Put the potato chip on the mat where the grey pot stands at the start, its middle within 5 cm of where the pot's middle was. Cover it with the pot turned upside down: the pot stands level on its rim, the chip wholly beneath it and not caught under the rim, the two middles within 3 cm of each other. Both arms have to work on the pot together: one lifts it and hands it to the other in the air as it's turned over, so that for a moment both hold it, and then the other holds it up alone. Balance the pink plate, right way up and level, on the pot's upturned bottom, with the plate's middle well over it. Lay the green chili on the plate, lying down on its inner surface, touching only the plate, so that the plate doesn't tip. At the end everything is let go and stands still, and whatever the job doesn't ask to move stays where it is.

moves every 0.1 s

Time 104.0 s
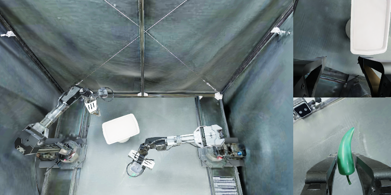C563 R487783277472581449413501550024 L426759361527596489464520591062

R486473528501513502490
R479466541501518503490
R478473547501518503490
R480481545501515502490
R481487540501513502490
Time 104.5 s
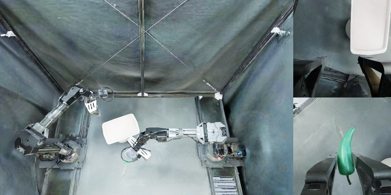C563 R479772294459581458428499569024 L426759361527596489464520591062

R486492527501509501490
R486498526500508500490
R484502530500509500490
R481504537500512499490
R485505530500509499490
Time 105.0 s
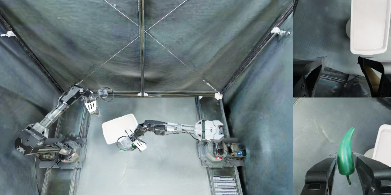C563 R473768307452580465439498580024 L426759361527596490464520591062

R485506530500509499490
R484507532500509499490
R482508537500511499490
R486508529500508499490
R486510530500509499490
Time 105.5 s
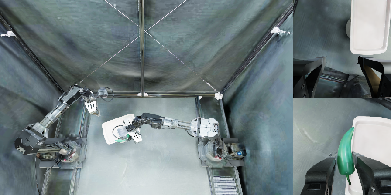C563 R467769321447580472451498587024 L426759361527596490464520591062

R483512533500510499490
R481514537500511499490
R486511529500508499490
R487515529500509499490
R485519530499510499490
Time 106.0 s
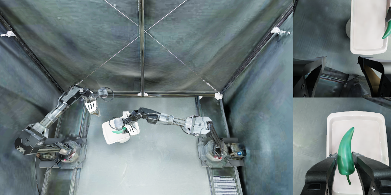C563 R461772333445581479465500594024 L426759361527596490464520591062

R486520527499509498490
R491520520500506499490
R494521513500504499490
R495522505
R497524502
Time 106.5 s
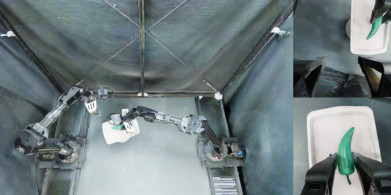C563 R458778340444581483472500596024 L426759361527596489464520591062

R499523500
R500522499
R500518499
R500514499
R500512499500499499518
